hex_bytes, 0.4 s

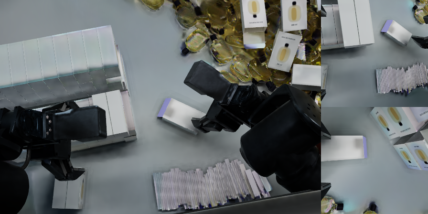R 100 821 207, -37 90 24, 50 -2 87, 68. L -153 725 113, 35 94 3, 6 1 -100, 100. Camera 902, 0 97 25, 100 0 0

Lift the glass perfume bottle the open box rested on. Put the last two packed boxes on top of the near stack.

78A97F79B7D07DC8566636C09F48087C480488706C
